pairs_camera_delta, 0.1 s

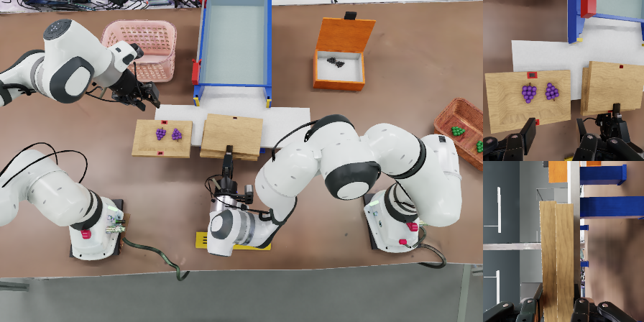R -41 -33 1224, 7 -92 38, 1 38 93, 33. L -280 -171 1078, 36 36 86, 93 -10 -34, 51. Camera 1267, -1 -38 -93

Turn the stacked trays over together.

R: position x=-1 y=+0 z=-1 rotation rx=+0.3 ry=+0.4 rz=-0.2 grip=-33 | L: position x=+0 y=+0 z=+0
